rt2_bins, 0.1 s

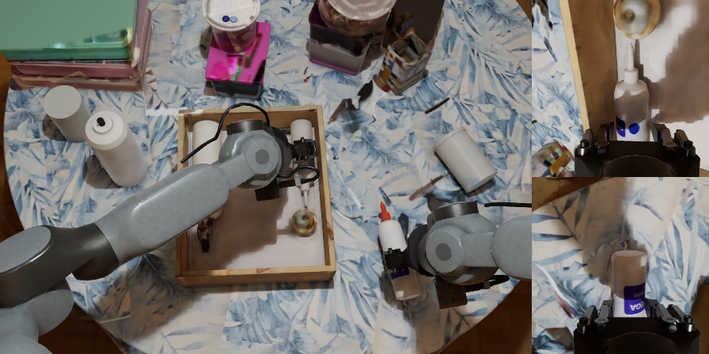R 346 -255 50, 19 3 -98, -13 99 0, 43. L 578 -95 35, 37 -38 -85, 3 92 -40, 54. Camera 111 2 1066, 38 -2 -93, -5 -100 0

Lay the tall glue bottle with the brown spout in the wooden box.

0 128 128 127 128 128 128 255 128 128 128 128 128 128 101
